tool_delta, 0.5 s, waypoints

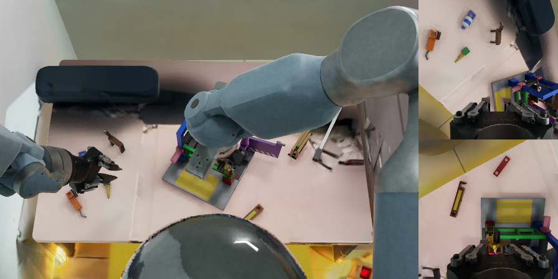R 33 1072 457, 8 99 15, -88 0 48, 20. L -196 1041 423, 41 86 30, 52 -49 71, 20. Camera 1215, 0 90 43, 100 0 0

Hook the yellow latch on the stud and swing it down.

R494501503501502500480 L501500499500500500501
